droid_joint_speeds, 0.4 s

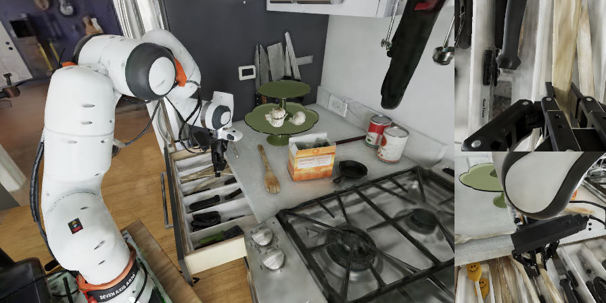R joints -1 24 20 -119 -6 126 44, 479 181 -55, -29 -3 -96, 34 93 -13, 20. Camera 51 -484 584, 50 66 -56, 75 -65 -11

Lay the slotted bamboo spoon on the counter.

[0.02, -0.09, 0.06, -0.12, -0.03, 0.00, -0.08, 1.00]
